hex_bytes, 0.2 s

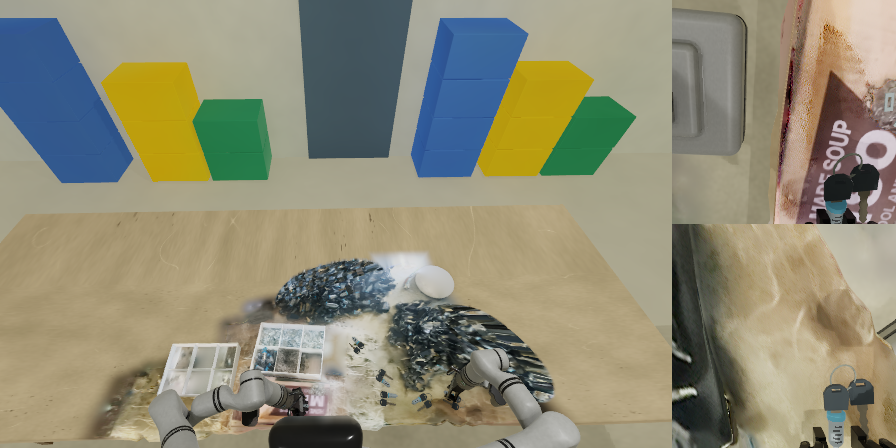R 398 1181 321, -6 100 4, -51 0 -86, 25. L -92 1175 275, 35 93 8, -13 -4 99, 13. Camera 1208, 1 73 68, 100 -1 0

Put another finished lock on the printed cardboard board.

8028038378008008009AA800800800800800800FFF
